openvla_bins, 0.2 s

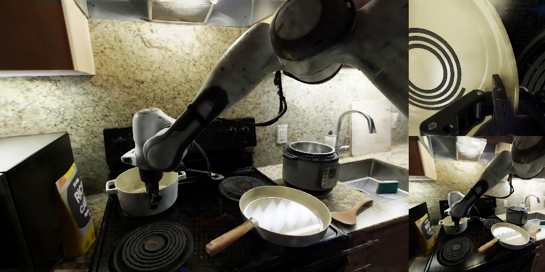R -180 243 710, -5 92 39, 48 36 -80, 6. Camera 534, -3 -97 -26

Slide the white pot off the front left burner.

128 134 130 128 128 128 0
